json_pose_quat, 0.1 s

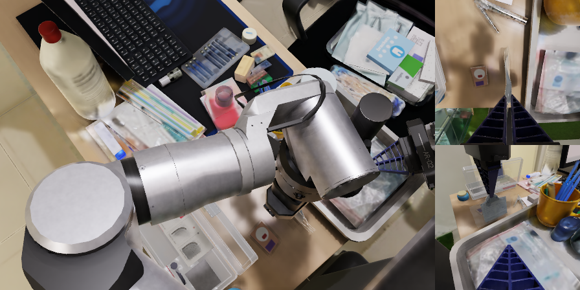R 153 -153 94, 50 77 -41, 84 -54 0, 0. L 197 -6 100, 0 -4 -100, 1 -100 4, 8. Camera 162 203 776, 28 -24 -93, -66 -75 0
{"right": {"position": [0.153, -0.153, 0.094], "rotation": [0.259, -0.736, -0.401, -0.480], "gripper": 0.000}, "left": {"position": [0.197, -0.006, 0.100], "rotation": [0.020, 1.000, 0.003, -0.001], "gripper": 0.008}}

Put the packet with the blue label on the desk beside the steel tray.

{"right": {"position": [0.153, -0.153, 0.095], "rotation": [0.259, -0.736, -0.401, -0.479]}, "left": {"position": [0.196, 0.011, 0.089], "rotation": [-0.018, 1.000, 0.003, -0.001], "gripper": 0.002}}
